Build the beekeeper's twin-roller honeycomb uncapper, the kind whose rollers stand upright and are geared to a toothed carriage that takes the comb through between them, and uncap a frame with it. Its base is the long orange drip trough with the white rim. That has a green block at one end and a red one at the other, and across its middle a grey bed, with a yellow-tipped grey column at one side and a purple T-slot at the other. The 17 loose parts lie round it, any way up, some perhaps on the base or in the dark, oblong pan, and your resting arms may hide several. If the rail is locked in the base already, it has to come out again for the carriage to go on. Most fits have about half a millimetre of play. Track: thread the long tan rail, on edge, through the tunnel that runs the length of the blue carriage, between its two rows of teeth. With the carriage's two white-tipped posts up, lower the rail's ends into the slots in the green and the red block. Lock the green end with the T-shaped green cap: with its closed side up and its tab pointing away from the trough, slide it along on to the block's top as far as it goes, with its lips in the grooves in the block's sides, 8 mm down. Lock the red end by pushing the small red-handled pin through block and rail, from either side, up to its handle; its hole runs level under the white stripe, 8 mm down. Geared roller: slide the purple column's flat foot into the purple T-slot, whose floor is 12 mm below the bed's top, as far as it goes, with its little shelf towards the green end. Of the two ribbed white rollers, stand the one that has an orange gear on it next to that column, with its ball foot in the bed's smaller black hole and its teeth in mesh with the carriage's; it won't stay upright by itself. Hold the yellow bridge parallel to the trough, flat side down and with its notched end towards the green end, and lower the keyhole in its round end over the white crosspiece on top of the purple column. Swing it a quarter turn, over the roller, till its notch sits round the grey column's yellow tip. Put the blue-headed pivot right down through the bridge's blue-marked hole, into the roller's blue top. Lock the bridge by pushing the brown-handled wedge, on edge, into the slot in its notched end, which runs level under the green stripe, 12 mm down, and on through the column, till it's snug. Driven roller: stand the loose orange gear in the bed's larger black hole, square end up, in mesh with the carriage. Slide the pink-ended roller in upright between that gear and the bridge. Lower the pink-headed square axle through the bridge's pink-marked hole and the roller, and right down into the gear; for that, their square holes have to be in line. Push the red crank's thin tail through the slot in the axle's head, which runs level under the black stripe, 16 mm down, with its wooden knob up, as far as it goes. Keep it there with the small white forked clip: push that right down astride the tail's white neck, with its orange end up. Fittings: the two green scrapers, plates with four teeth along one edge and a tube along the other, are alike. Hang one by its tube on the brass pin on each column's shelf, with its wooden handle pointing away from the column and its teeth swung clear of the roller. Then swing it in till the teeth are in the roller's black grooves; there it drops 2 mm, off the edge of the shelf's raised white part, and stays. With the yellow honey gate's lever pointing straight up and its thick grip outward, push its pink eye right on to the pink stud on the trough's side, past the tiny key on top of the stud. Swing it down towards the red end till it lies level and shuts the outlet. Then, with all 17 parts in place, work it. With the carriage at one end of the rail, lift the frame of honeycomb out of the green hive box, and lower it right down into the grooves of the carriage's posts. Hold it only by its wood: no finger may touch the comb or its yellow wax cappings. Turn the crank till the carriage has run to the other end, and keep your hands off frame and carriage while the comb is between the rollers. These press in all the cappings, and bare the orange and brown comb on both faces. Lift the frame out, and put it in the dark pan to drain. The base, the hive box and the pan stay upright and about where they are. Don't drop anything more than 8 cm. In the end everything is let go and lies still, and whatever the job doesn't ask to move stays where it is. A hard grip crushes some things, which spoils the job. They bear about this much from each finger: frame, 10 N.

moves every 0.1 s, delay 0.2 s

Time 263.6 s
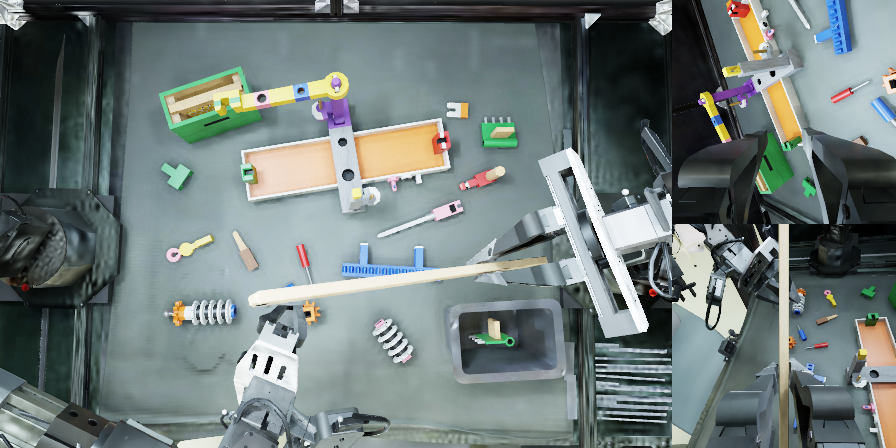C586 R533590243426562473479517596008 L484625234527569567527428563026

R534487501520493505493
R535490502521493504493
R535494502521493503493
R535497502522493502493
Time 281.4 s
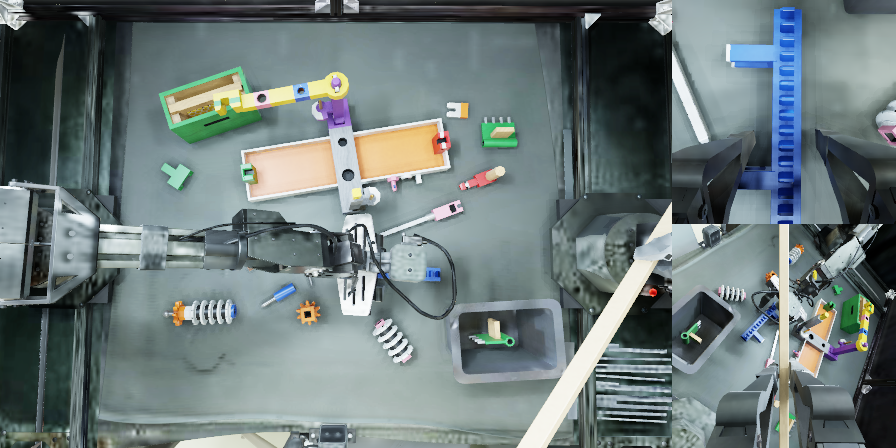C586 R570592246430572499451454574008 L517672242549587489504510599047

R496500501 L500500500500500500460
R496500500 L500501500500500500460
R496500501 L500500500500500500467
R497500500 L500500501500500500480
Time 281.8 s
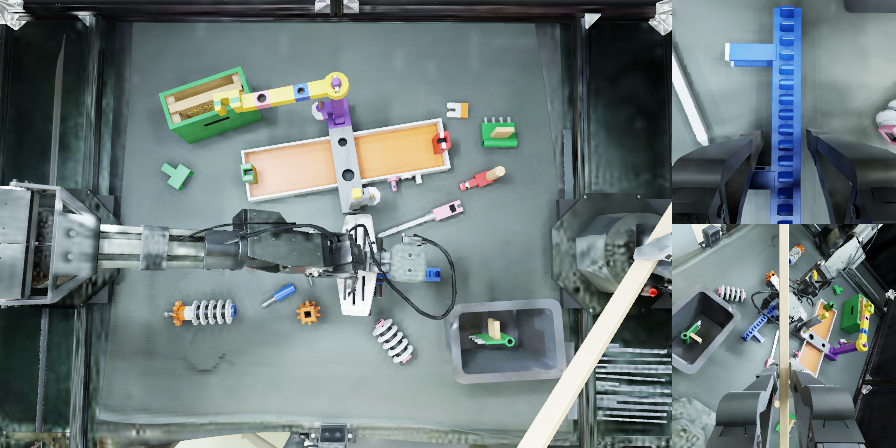C586 R570592246431572499451454574008 L516672242548587489504511599021

R497500501 L500500501500500500480
R496500501 L501500501500500499480
R496500501
R496500501
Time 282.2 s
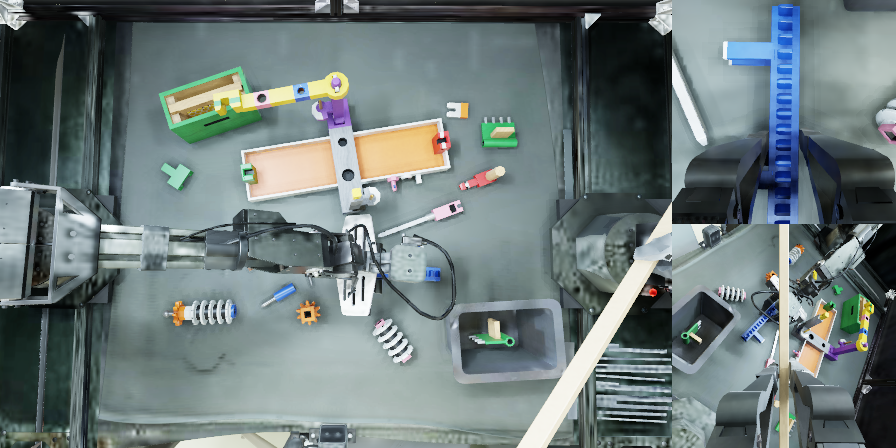C586 R570592246431572499451454574008 L516672242548587489504511599021

R497500501
R496500501
R496500501
R496500501
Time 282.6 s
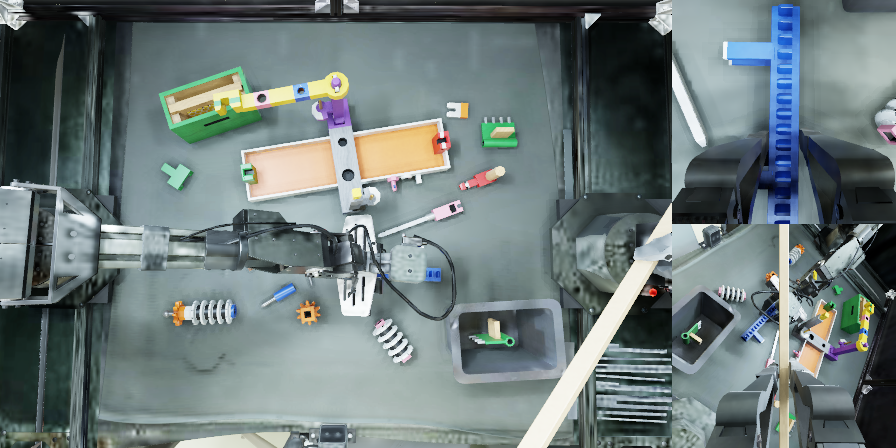C586 R570592246431572499451454574008 L517672242548587488504511599021

R497500501
R497500501
R496500501
R496500502
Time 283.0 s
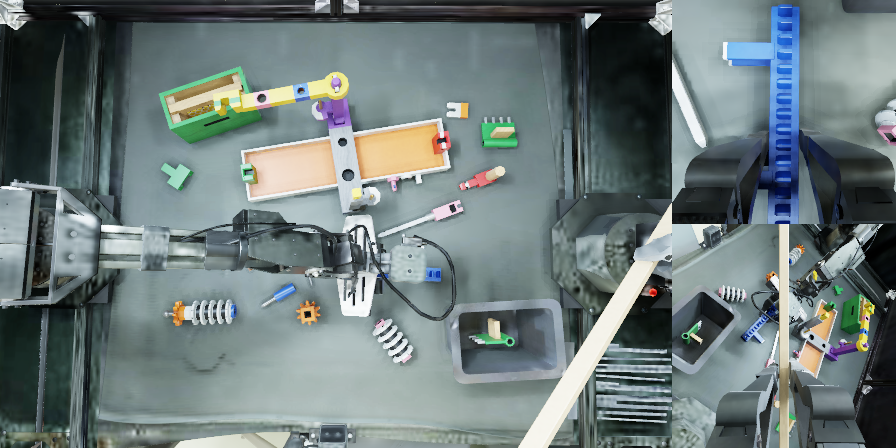C586 R570592245431572499451454574008 L517672242549587489504511599021

R497500502 L499499502
R496500502
R496500502 L499499502
R497500501
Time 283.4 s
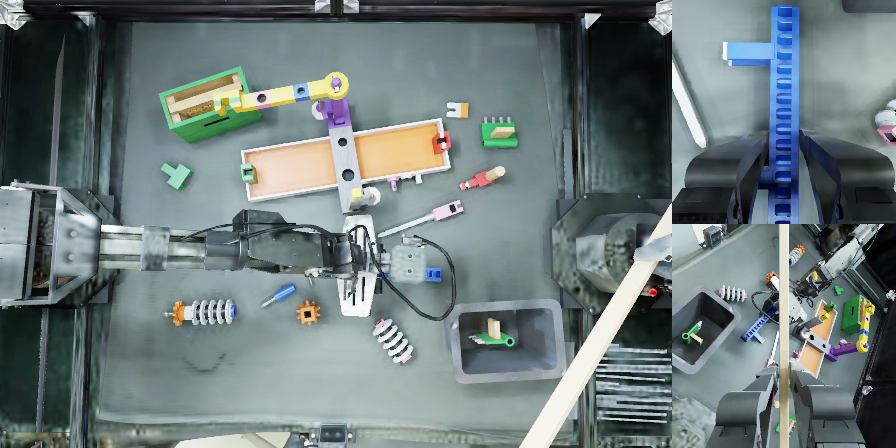C586 R570592245430572499451454574008 L517672242549587489504511599021

R496500501
R496500501 L499499502
R496500501
R497500501
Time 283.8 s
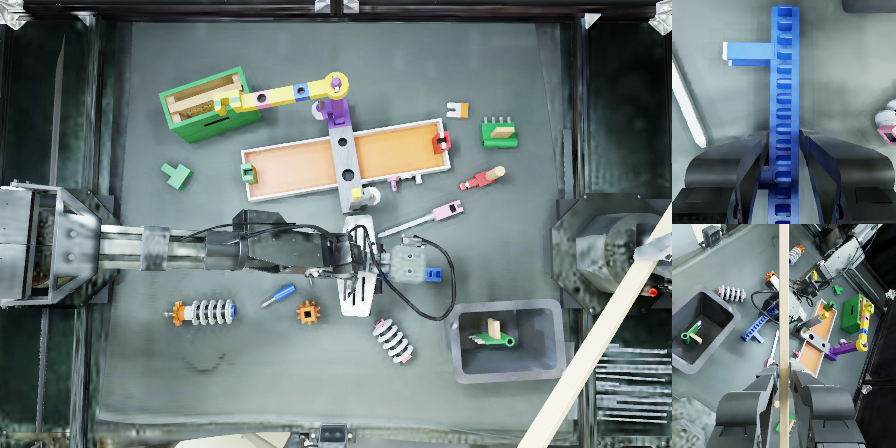C586 R570592246430572499451454574008 L517672242549587489504511599021

R496500501
R496500501
R496500501
R496500501
R496500501
R497500501
R497500501
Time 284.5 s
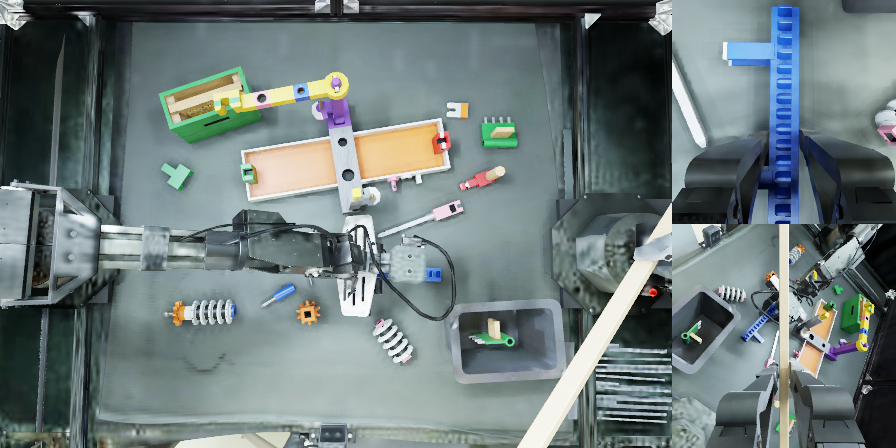C586 R570592245431572499451454574008 L517672242549587489504511599021

R496500502
R496500502
R496500502
R497500501
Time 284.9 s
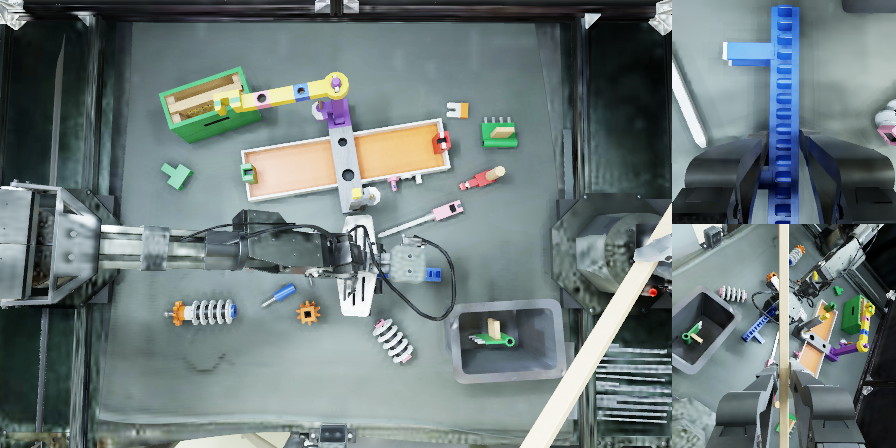C586 R570592245430572499451454574008 L517672242549587489504511599021

R496500501
R496500501
R497500501
R497500501
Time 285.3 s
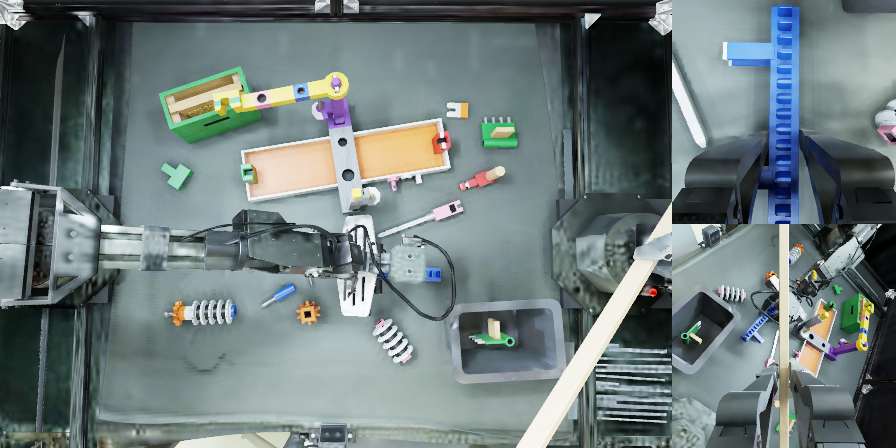C586 R570592245431572499451454574008 L517672242549587489504511599021

R496500501
R496500501
R496500502
R496500501
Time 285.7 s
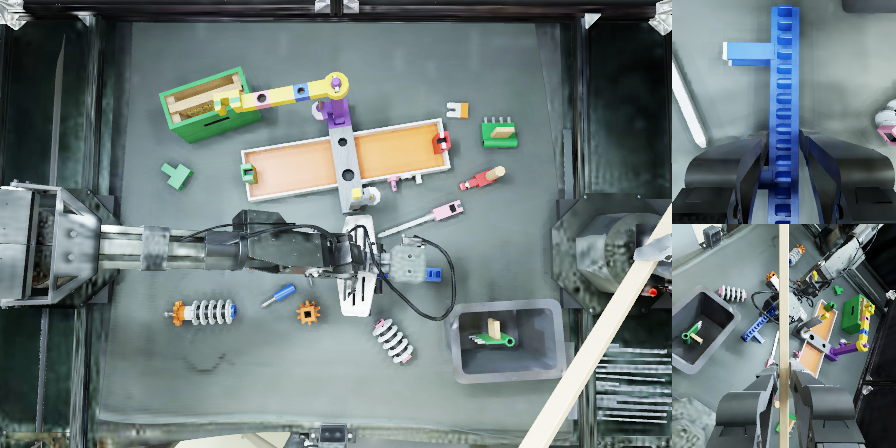C586 R570592245431572499451454574008 L517672242549587489504511599021

R496500501
R496500501
R496500501
R496500501
R496500501
R496500501
R497500502 L499484502
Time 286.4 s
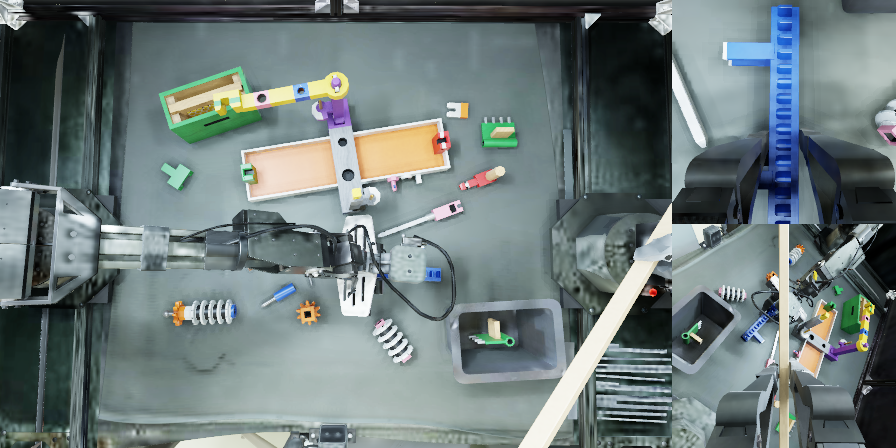C586 R570592245431572499451454574008 L517672242549587489504511599021

R497500501 L499468502
R496500502 L500445502501499498490
R496500502 L505427503502500494490
R496500502 L501418506505501493490
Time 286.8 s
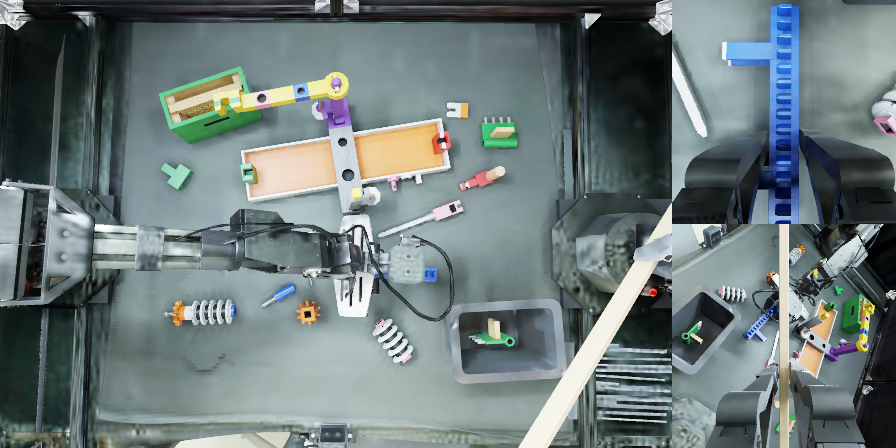C586 R570592245430572499451454574008 L514668242545588489504511599021

R497500501 L494420509507500494490
R496500501 L483427516511499496490
R496500501 L475432522515499497490
R497500501 L472446526516497499490
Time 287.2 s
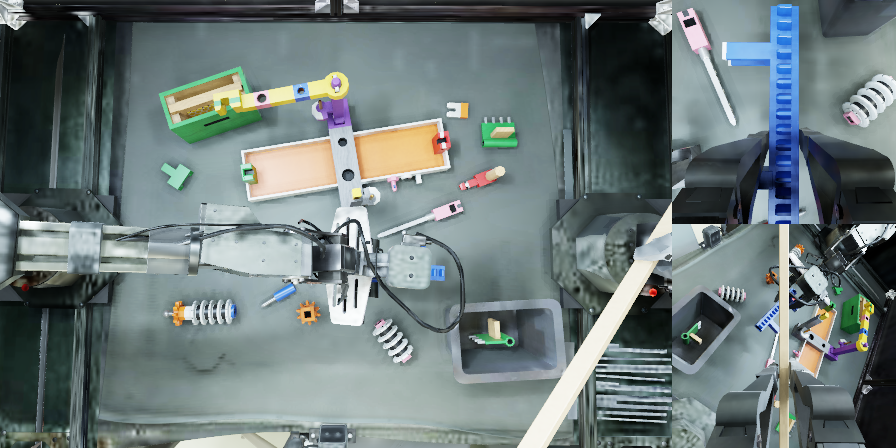C586 R570592246431572499451454574008 L511646245548588496505502600021

R497500501 L471461528516496501490
R496500501 L475473525514496501490
R496500501 L476478527515495502490
R497500501 L475479530517494502490
